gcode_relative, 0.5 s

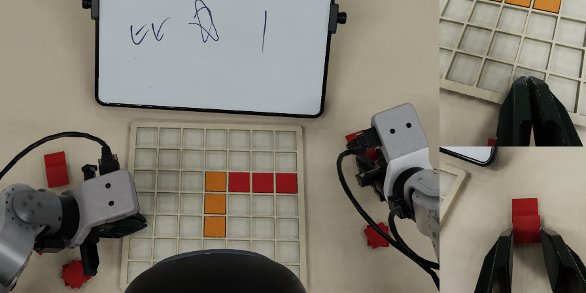R 335 -212 12, 66 23 -72, 32 -95 -1, 24. L 260 79 14, 13 -70 -70, -98 -18 -1, 2. Camera -4 7 864, 39 -3 -92, -4 -100 2

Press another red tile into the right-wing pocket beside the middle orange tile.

T1 G91 G1 X-2.8 Y7.8 Z18.4 A-0.5 B1.2 C3.4 S13.3
